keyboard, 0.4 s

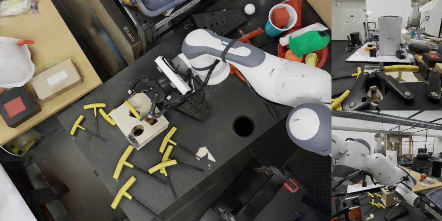R -89 1202 166, -77 7 -64, -64 1 77, 77. Camera 1387, 1 99 14, 100 -1 0

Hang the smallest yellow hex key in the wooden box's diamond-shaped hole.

> f12 x40
